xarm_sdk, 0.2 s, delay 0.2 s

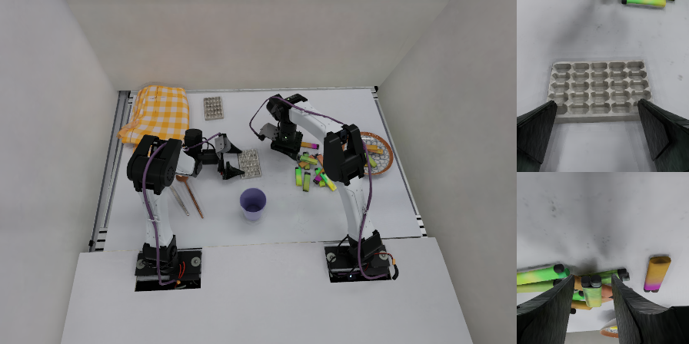R 384 -135 37, -5 -4 -100, 93 -36 -3, 37. L 364 74 27, 11 -98 -18, -99 -11 0, 90. Camera -153 38 917, 47 -3 -88, -4 -100 2
right.set_servo_cartesian([384.2, -134.8, 36.6, -178.2, 3.4, 68.9])
right.set_gripper_position(332)
left.set_servo_cartesian([364.0, 74.3, 27.1, -179.3, -79.8, -84.4])
left.set_gripper_position(796)

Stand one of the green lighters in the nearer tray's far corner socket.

right.set_servo_cartesian([380.0, -138.2, 31.5, -177.9, 4.4, 68.1])
right.set_gripper_position(320)
left.set_servo_cartesian([360.0, 75.5, 17.4, -186.0, -78.5, -77.3])
left.set_gripper_position(794)
